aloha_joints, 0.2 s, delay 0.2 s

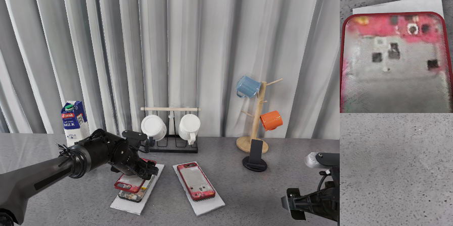R joints -5 69 -48 9 32 -12, 325 -313 131, 70 0 -71, 1 -100 0, 99. L joints -25 120 -99 8 39 -10, 510 97 64, 59 -14 -79, -29 -96 -5, 76. Camera 5 -8 476, 92 0 -39, 0 -100 0
[-0.435, 2.086, -1.735, 0.139, 0.678, -0.177, 0.76, -0.096, 1.196, -0.841, 0.156, 0.556, -0.205, 1.00]

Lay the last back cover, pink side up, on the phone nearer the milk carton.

[-0.423, 2.094, -1.705, 0.095, 0.564, -0.158, 0.70, -0.096, 1.196, -0.841, 0.156, 0.556, -0.205, 1.00]
